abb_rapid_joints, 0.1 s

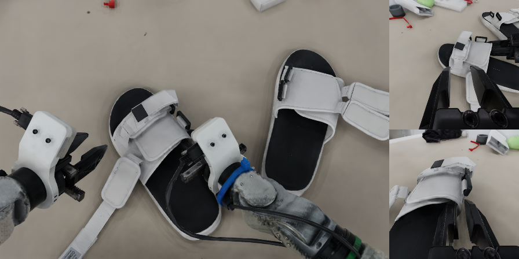R joints -42 -26 41 2 46 25 -13, 378 17 38, 77 53 -35, 57 -82 -1, 13. L joints -66 88 -72 -12 -87 9 -10, 347 145 112, 68 -55 -49, -62 -78 1, 27. Camera 83 28 661, 45 -4 -89, -8 -100 0
T_ROB_R: MoveAbsJ [-42.0,-25.5,40.5,2.3,45.9,25.0,-12.8], vmax, fine, tool0;
T_ROB_R: g_MoveTo 12.6;
T_ROB_L: MoveAbsJ [-65.6,88.2,-72.3,-12.5,-87.0,9.4,-9.5], vmax, fine, tool0;
T_ROB_L: g_MoveTo 26.9;

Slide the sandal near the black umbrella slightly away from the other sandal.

T_ROB_R: MoveAbsJ [-42.2,-25.5,40.5,2.3,45.9,25.2,-12.8], vmax, fine, tool0;
T_ROB_R: g_MoveTo 10.0;
T_ROB_L: g_MoveTo 27.8;
